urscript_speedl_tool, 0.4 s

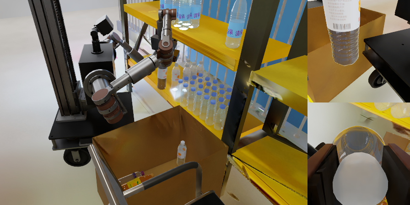R 62 592 1355, 9 99 11, 77 0 -64, 28. L 78 681 1500, -33 23 -91, -94 -5 33, 72. Camera 1332, 0 56 83, 100 0 0

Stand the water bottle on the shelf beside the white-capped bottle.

speedl(in_tool([0.015, -0.024, 0.002, 0.01, 0.00, -0.09]), a=5) # right
rq_move(255) # right
speedl(in_tool([0.008, -0.009, 0.025, -0.03, 0.01, 0.04]), a=5) # left
rq_move(0) # left
